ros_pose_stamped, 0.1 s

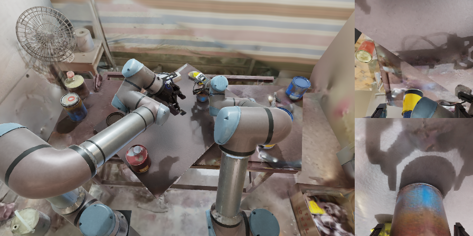R 753 -135 100, 57 13 -81, -25 97 -2, 87. L 476 -9 302, 0 -70 -71, 100 0 0, 87. Camera -122 34 1061, 57 -1 -82, 2 -100 3
right_pose: {position: {x: 0.7531, y: -0.1354, z: 0.0997}, orientation: {x: -0.124, y: 0.944, z: 0.027, w: 0.305}}
right_gripper: {position: 0.0875}
left_pose: {position: {x: 0.4765, y: -0.0093, z: 0.3016}, orientation: {x: 0.655, y: 0.653, z: -0.268, w: 0.269}}
left_gripper: {position: 0.0873}

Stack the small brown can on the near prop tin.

right_pose: {position: {x: 0.7551, y: -0.1356, z: 0.0959}, orientation: {x: -0.124, y: 0.944, z: 0.027, w: 0.305}}
right_gripper: {position: 0.0876}
left_pose: {position: {x: 0.4763, y: -0.0092, z: 0.3017}, orientation: {x: 0.654, y: 0.654, z: -0.268, w: 0.270}}
left_gripper: {position: 0.0876}
